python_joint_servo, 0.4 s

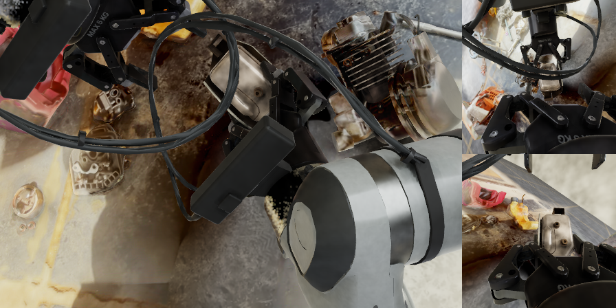R joints 39 12 16 -131 -143 136 -52, 450 200 239, 84 47 -26, 54 -71 45, 66. L joints -13 -15 22 -131 -29 105 -2, 445 256 335, -6 -56 -83, -39 78 -50, 88. Camera 153 19 855, 31 29 -90, 8 -96 -28
right.servo_j([0.676, 0.212, 0.274, -2.288, -2.496, 2.371, -0.903])
right.gripper.move(0.066)
left.servo_j([-0.221, -0.262, 0.386, -2.282, -0.502, 1.840, -0.038])
left.gripper.move(0.088)

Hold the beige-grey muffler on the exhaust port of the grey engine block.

right.servo_j([0.683, 0.121, 0.269, -2.396, -2.563, 2.280, -0.905])
right.gripper.move(0.027)
left.servo_j([-0.241, -0.076, 0.419, -2.148, -0.629, 1.706, -0.057])
